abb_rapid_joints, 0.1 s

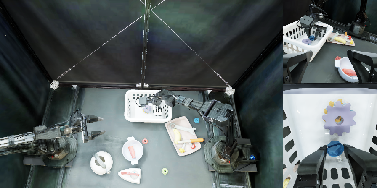R joints -36 25 3 3 56 -38, 259 -89 35, 1 9 -100, 100 3 1, 32. L joints 25 -50 77 28 -18 -38, 88 201 207, 27 -95 -18, -93 -30 23, 63. Camera -240 23 1219, 45 -1 -89, 3 -100 3
T_ROB_R: MoveAbsJ [-36.2,25.4,3.0,3.2,56.3,-38.1], vmax, fine, tool0;
T_ROB_R: g_MoveTo 32.0;
T_ROB_L: MoveAbsJ [25.1,-50.5,77.1,28.1,-18.0,-37.7], vmax, fine, tool0;
T_ROB_L: g_MoveTo 63.2;

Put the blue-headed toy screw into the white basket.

T_ROB_R: MoveAbsJ [-36.0,25.2,3.9,3.1,56.3,-38.0], vmax, fine, tool0;
T_ROB_R: g_MoveTo 0.0;
